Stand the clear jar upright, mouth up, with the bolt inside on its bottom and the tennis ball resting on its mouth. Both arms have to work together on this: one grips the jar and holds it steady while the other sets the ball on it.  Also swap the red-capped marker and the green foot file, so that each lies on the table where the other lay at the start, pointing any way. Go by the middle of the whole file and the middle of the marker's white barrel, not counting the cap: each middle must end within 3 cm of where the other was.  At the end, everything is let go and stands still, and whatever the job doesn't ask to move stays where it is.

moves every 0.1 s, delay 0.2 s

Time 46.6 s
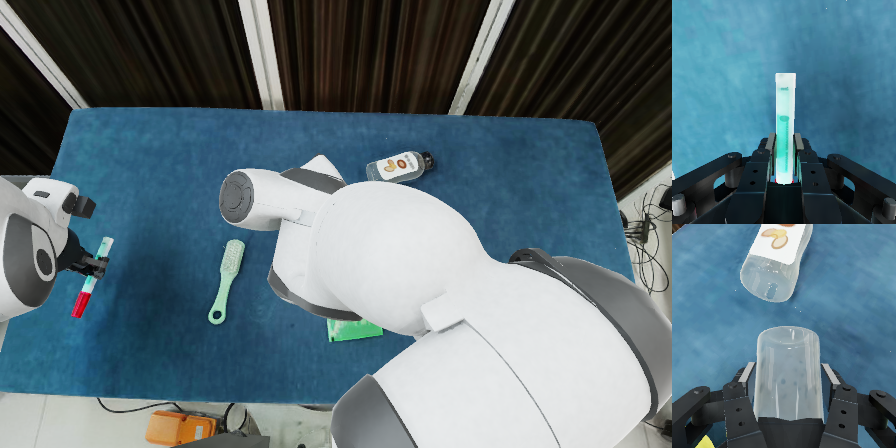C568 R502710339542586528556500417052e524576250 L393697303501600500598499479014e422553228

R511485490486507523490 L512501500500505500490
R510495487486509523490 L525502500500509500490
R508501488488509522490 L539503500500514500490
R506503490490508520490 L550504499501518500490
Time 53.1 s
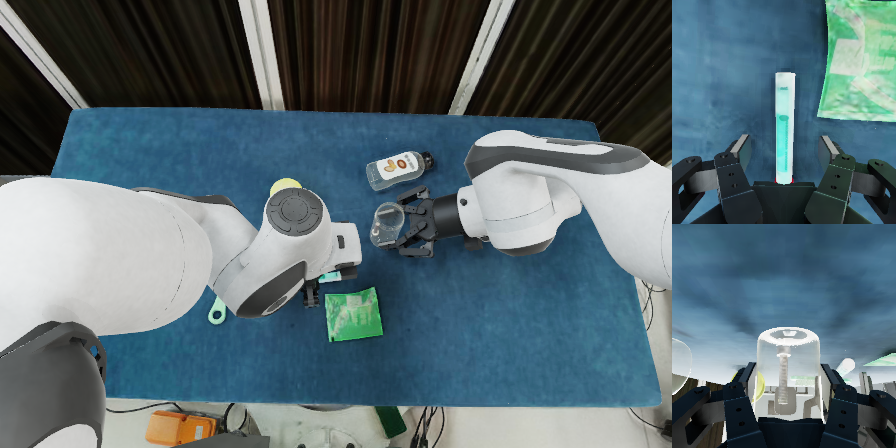C568 R520710327418557501499500400052e587582254 L486715304501600500514500401065e441562251

hold
hold
hold
hold
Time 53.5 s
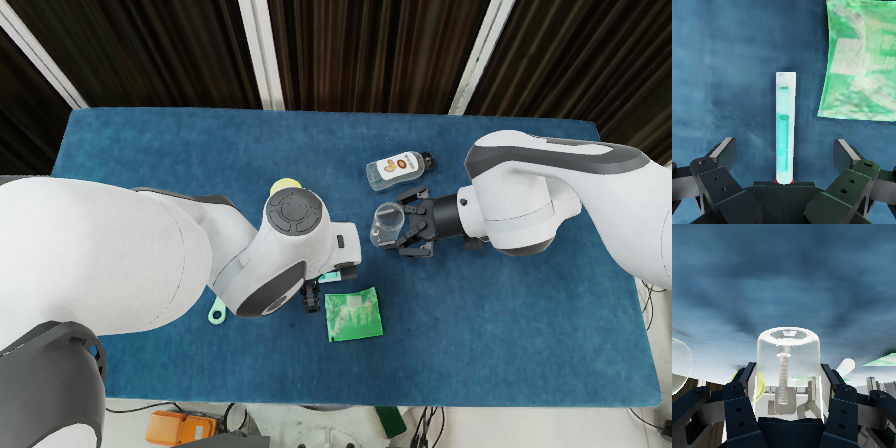C568 R520710327418557501499500400052e587582254 L486715304501600500514500401085e440562250

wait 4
L500487499
L500474500
L493463514500501497500
L485456528500501494500
L478464538501501492500
L476476543501501491500
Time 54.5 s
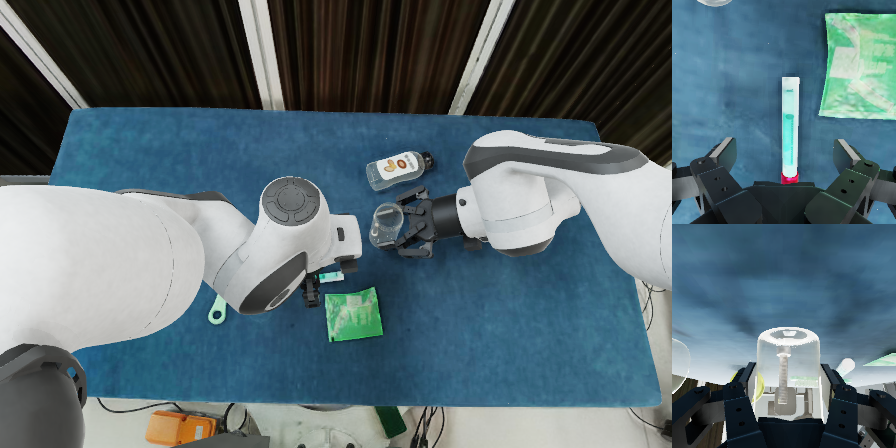C568 R520710327418557501499500400052e586582254 L486708306503600500513500401085e439560247

L481488541500500490500
L487495540499501489500
L491497541498501488500
L494500542498501488500
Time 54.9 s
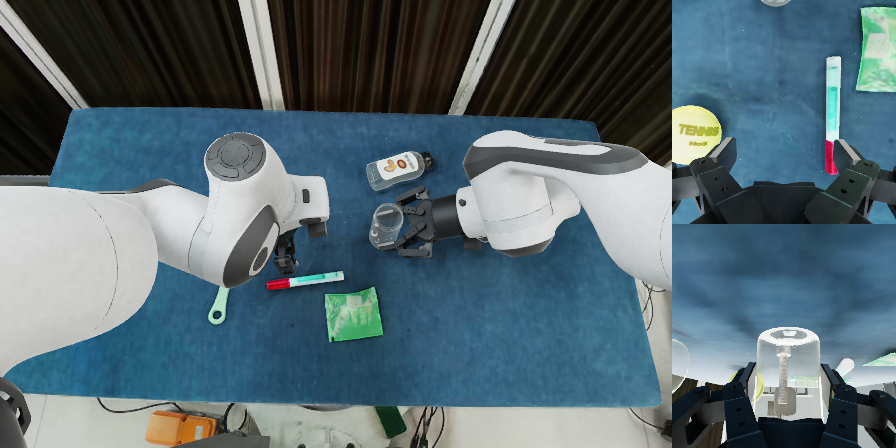C568 R520710326418557501499500400052e586582254 L477699319511599504511503401085e434558242

L496501543497501487500
L498503541497501487500
L500504537497500488500
L502505532497500489500
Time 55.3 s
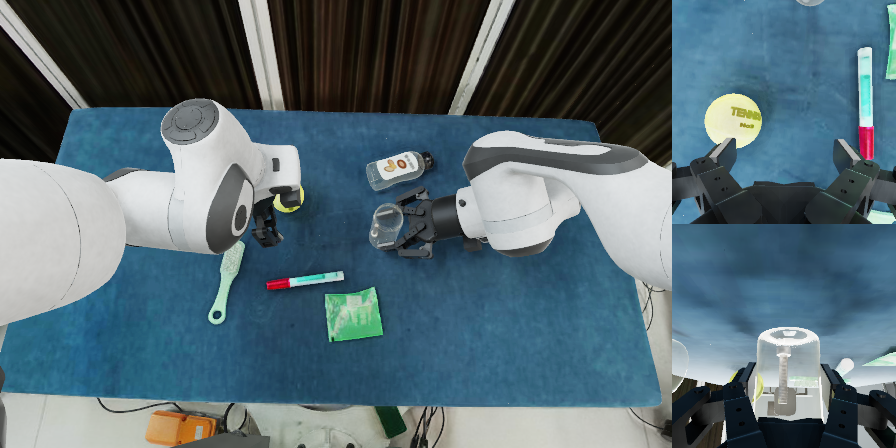C568 R520710326418557501499500400052e586582254 L471696330520598505509503400085e430559246

L504506526497500491500
L506506521497500492500
L507506517498500492500
L507505515498500493500
